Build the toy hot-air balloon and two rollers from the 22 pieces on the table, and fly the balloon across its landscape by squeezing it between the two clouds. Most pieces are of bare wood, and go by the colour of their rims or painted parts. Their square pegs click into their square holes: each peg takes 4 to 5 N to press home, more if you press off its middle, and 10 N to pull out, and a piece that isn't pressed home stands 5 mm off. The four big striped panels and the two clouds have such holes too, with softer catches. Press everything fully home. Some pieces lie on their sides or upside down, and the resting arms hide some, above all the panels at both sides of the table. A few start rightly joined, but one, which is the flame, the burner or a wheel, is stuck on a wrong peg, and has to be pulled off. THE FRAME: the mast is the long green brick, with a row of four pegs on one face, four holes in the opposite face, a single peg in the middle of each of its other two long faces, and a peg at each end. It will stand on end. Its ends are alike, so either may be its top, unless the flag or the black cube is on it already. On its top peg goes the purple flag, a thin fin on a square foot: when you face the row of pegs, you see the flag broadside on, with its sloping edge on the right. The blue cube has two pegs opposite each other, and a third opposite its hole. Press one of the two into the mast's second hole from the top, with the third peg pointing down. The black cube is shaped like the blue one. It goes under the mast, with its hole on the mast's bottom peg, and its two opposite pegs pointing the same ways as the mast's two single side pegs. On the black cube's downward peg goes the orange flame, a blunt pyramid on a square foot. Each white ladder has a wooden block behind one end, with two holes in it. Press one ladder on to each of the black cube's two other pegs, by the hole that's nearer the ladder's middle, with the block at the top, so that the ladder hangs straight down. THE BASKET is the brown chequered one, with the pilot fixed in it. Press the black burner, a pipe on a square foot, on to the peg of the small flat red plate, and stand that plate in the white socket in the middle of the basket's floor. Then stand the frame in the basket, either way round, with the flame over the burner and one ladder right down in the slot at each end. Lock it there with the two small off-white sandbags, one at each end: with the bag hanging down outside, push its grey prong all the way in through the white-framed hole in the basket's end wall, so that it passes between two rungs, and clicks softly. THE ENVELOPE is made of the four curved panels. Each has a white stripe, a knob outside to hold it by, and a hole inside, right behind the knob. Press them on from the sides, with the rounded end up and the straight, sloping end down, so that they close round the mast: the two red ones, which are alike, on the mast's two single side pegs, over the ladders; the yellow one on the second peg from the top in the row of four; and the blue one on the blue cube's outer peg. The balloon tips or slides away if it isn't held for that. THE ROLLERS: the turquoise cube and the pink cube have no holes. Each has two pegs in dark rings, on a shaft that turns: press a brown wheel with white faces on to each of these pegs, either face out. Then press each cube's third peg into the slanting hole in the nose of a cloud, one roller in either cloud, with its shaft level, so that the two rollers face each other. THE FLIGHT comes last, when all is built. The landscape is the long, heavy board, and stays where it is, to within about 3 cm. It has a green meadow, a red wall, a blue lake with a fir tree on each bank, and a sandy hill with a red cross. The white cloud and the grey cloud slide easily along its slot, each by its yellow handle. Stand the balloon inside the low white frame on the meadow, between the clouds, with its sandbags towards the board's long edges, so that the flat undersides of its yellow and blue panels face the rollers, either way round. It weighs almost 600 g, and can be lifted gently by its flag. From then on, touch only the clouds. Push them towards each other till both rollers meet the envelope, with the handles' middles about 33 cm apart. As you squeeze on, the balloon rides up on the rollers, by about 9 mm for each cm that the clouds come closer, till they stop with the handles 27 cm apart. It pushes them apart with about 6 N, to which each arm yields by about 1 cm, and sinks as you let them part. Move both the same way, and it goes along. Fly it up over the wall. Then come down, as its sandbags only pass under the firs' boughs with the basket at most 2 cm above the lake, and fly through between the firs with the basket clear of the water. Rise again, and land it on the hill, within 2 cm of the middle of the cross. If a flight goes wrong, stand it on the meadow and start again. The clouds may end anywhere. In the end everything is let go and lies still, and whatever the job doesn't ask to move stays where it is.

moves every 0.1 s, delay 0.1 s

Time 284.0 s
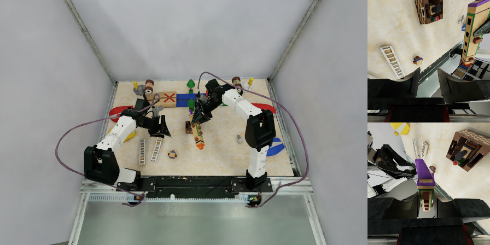C561 R509701363426565483565576508031 L473708346567573511573435480052

R519502518512505494490 L508507496517517493500
R509504511508502495490 L509507496519519493500
R505508506504500495490 L510509494521521492507
R503508504503500496490 L510509492522523492507
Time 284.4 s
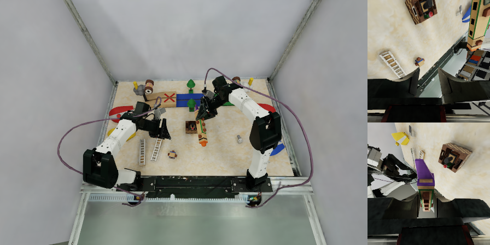C561 R514700367427568491567573511031 L473710343571569509567436462054

R503507503503500496490 L510508493523523491509
R503507503502500496490 L510507494524523491505
R503507503502500496490 L509508493524524491507
R502506503502500496490 L510507493524524491500
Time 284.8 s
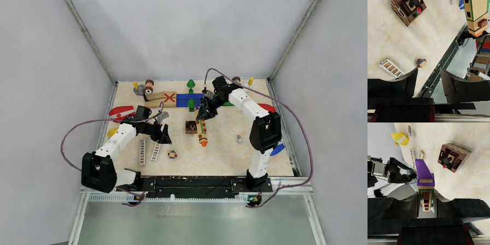C561 R514700367427568492567573511031 L475712340576564507554442439064

R503506503502500496490 L510507492524524491500
R503506503502500496490 L510508491523524491500
R502506503502500496490 L510508491523524491500
R502506503502500496490 L510508491523524491500
